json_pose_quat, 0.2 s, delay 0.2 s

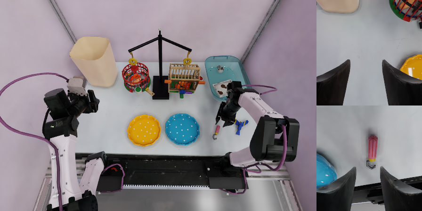R 228 -304 72, 8 2 -100, -41 -91 -5, 35. L 258 334 263, 89 -8 -45, -9 -100 0, 48. Camera -123 9 849, 51 3 -86, 1 -100 -3
{"right": {"position": [0.228, -0.304, 0.072], "rotation": [0.019, -0.977, 0.211, -0.036], "gripper": 0.035}, "left": {"position": [0.258, 0.334, 0.263], "rotation": [0.025, 0.851, -0.039, 0.523], "gripper": 0.048}}

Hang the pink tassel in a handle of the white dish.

{"right": {"position": [0.215, -0.303, 0.065], "rotation": [0.002, -0.975, 0.220, -0.002], "gripper": 0.036}, "left": {"position": [0.251, 0.341, 0.281], "rotation": [0.039, 0.841, -0.064, 0.536], "gripper": 0.049}}
